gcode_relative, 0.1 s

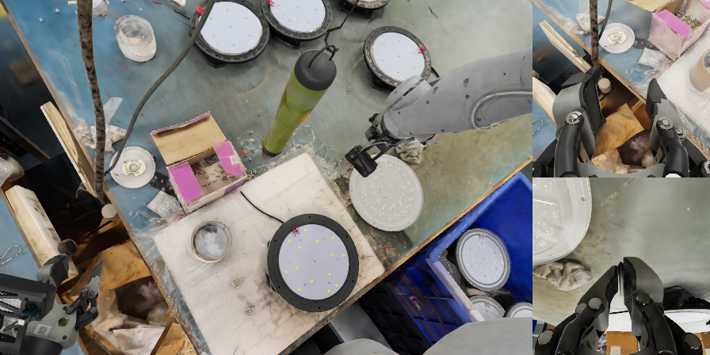R 389 -379 33, 6 -28 -96, 99 17 1, 5. L 442 302 159, 65 -64 -40, -70 -71 0, 39. Camera 329 166 748, 14 -31 -94, -53 -82 19

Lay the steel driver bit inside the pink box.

T1 G91 G1 X-0.8 Y5.3 Z1.8 A0.7 B-0.7 C-0.9 S0.0
T2 G91 G1 X0.0 Y0.0 Z0.0 A0.0 B0.0 C0.0 S38.4
